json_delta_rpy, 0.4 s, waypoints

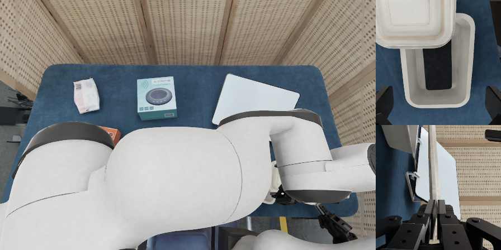R 181 -474 86, 82 57 4, -2 -3 100, 3. L 249 -282 188, 3 14 -99, -97 23 0, 85. Camera 145 -5 847, 38 2 -93, 8 -100 1

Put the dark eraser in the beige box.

{"right": {"position": {"x": -8.9, "y": 119.5, "z": 0.8}, "rotation": {"roll": -1.2, "pitch": 0.8, "yaw": -1.0}, "grip": 0.00}, "left": {"position": {"x": 0.0, "y": -1.4, "z": -1.0}}}
